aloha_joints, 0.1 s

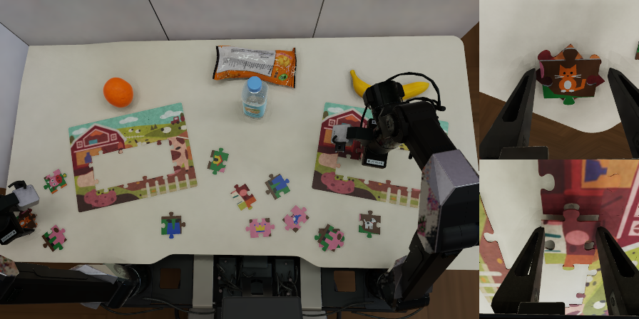R joints 9 121 -91 62 0 -69, 329 -269 22, 0 0 -100, 98 -18 0, 44. L joints 57 112 -76 56 1 111, 154 577 23, 0 -2 -100, -81 -59 1, 62. Camera 147 -2 849, 19 5 -98, 1 -100 -5
[0.994, 1.959, -1.326, 0.973, 0.019, 1.942, 0.64, 0.152, 2.104, -1.584, 1.081, 0.004, -1.206, 0.45]

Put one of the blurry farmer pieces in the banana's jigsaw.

[0.987, 1.960, -1.339, 0.978, 0.027, 1.940, 0.64, 0.160, 2.101, -1.584, 1.081, 0.004, -1.205, 0.38]
